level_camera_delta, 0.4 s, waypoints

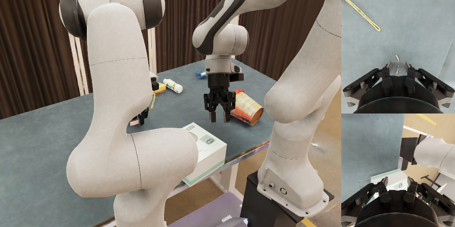R 170 637 884, 3 83 -56, 57 -47 -67, 60. L -135 738 1027, -1 100 -1, 61 0 -79, 45. Camera 764, 0 57 82, 100 0 0

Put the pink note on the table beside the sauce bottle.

L500503502500500500501
